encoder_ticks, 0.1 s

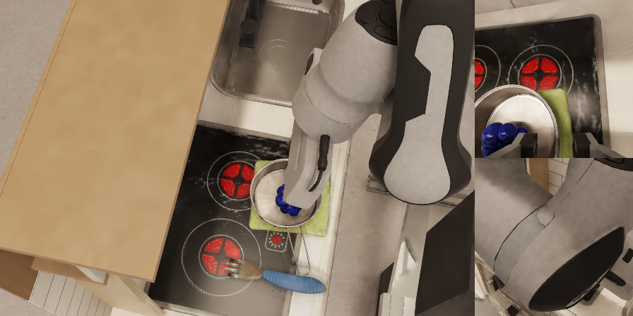R joints -39 35 10 -164 -25 207 37, 323 -64 45, 24 19 -95, 4 -98 -19, 28. Camera 332 261 808, 8 -37 -92, -98 -21 0
1606,2442,2161,187,1760,4398,2464,28

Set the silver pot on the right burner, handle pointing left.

1632,2467,2144,199,1781,4423,2449,29
